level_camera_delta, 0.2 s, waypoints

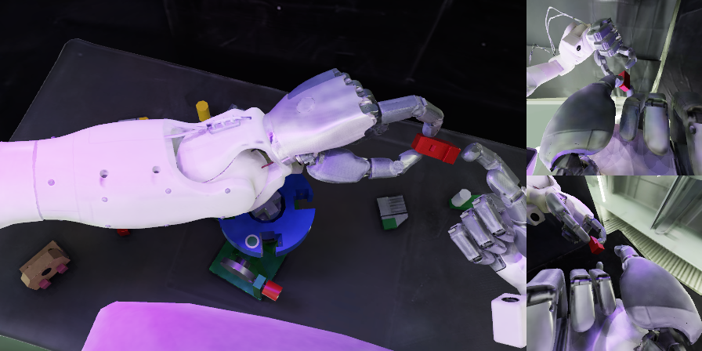R 232 437 194, -71 -58 40, 9 -64 -76, 40, tips -48 -68 201, -44 -116 201, -21 -75 99, -2 -79 92, 15 -87 82. L 172 427 221, 94 31 -11, 30 -70 65, 16, tips -42 85 194, -42 109 196, -20 75 102, 0 77 96, 19 83 84. Camera 796, 0 92 40, 100 0 0

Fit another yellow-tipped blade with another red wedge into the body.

R498504500499500502502t500500500i500500500l500500500 L500500500500500500484t500500500i500500500m500500500r500500500
